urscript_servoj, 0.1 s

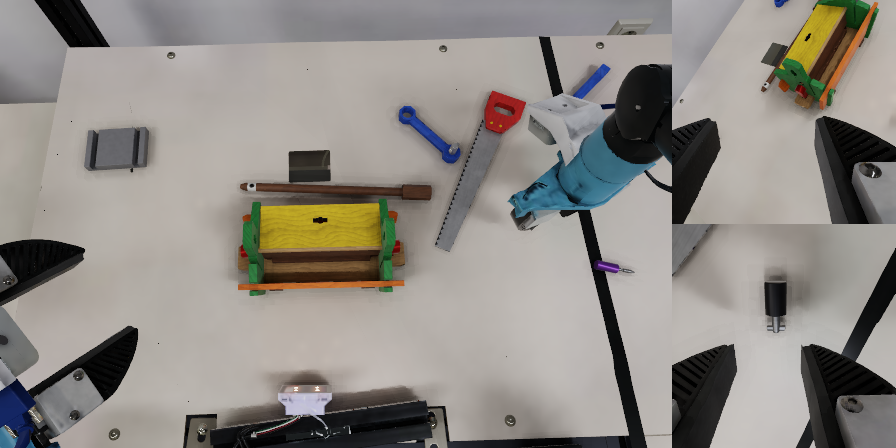R joints -6 99 -67 0 62 -22, 314 -312 55, 0 -1 -100, 30 -95 1, 46. L joints -6 36 -40 -29 57 68, 186 168 225, 60 -48 -64, -78 -50 -36, 66. Camera 105 -31 619, 34 -1 -94, -3 -100 0
servoj([-0.1018, 1.7336, -1.1642, -0.0051, 1.0802, -0.3870]) # right
rq_move(133) # right
servoj([-0.1134, 0.6304, -0.7045, -0.5118, 1.0020, 1.1923]) # left
rq_move(79) # left

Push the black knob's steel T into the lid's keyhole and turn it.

servoj([-0.1086, 1.7490, -1.1742, -0.0053, 1.0801, -0.3865]) # right
rq_move(132) # right
rq_move(80) # left
